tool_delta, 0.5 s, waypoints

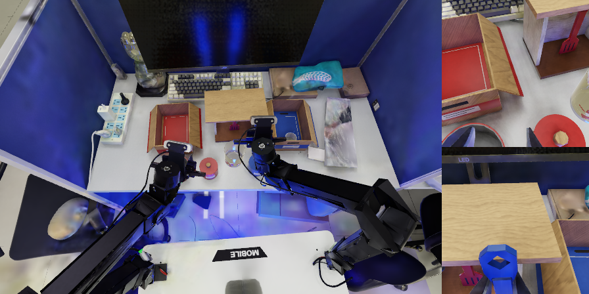R 113 663 408, -5 27 96, 100 1 5, 16. L -129 668 295, 16 51 84, 98 3 -21, 37. Camera 833, -1 90 44, 100 2 0

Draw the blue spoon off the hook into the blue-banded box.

R530580489459470533484 L533591581518519489499
